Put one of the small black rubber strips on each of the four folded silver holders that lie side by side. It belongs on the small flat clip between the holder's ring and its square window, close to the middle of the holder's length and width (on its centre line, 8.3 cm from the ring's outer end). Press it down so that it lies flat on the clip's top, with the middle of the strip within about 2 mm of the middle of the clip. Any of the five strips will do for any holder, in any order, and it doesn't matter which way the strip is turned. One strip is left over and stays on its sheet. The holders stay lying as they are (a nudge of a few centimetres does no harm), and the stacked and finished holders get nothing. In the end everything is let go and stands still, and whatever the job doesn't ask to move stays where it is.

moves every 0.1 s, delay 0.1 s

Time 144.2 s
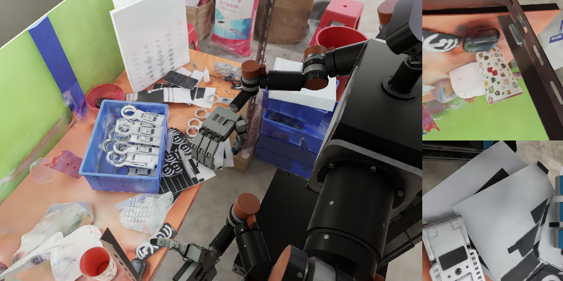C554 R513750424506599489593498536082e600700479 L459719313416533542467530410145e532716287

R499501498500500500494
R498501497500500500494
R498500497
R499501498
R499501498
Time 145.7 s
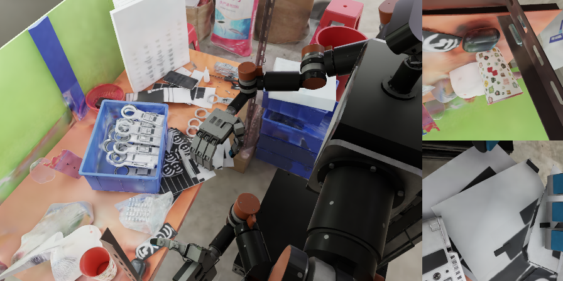C554 R511750421506599489593498536067e597698477 L459719313416533542467530410145e532716287

Re502503503
Re503504504
hold
hold
hold
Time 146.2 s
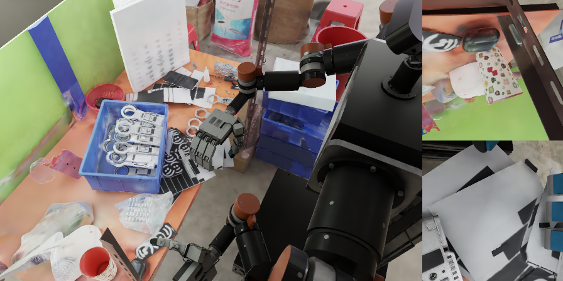C554 R511750421507599489593498536067e597697478 L459719313416533542467530410145e532716287

hold
R501499500
R501497500
R500497501
R500497501
R500498500
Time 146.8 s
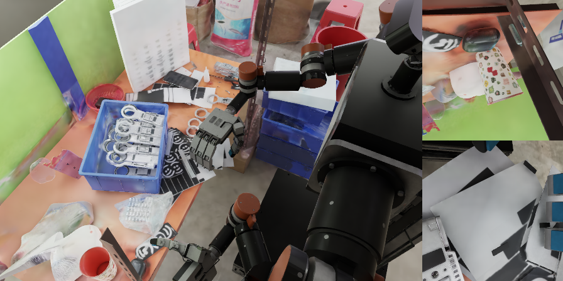C554 R511749421507599489593498536067e598698478 L459719313416533542467530410145e532716287

hold
hold
hold
R500497501
R501494502500501500500
R501491504500502500500
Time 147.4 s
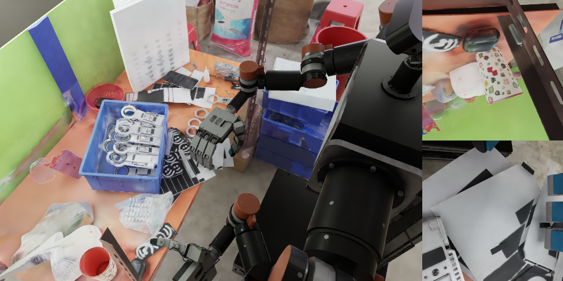C554 R511747421507599489593498536067e599699479 L459719313416533542467530410145e532716287

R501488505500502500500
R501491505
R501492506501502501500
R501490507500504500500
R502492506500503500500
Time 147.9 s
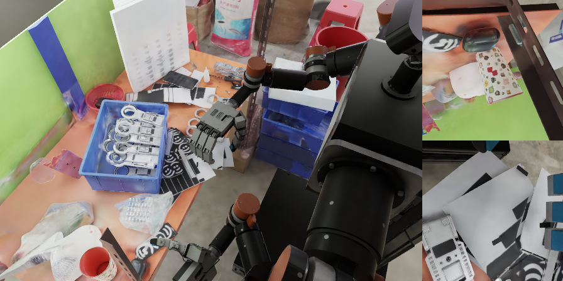C554 R512742424506599489595497531067e604704481 L459719313416533542467530410145e532716287

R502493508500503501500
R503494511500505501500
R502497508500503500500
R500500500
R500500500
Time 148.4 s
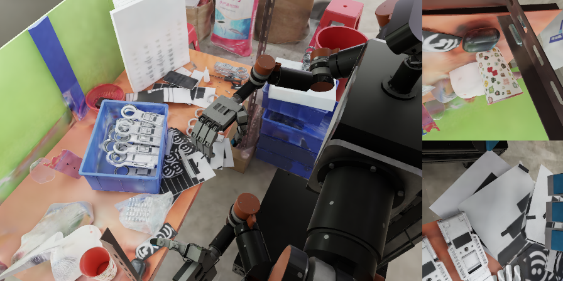C554 R512739428505599488596498527068e608707482 L459719313416533542467530410145e532716287

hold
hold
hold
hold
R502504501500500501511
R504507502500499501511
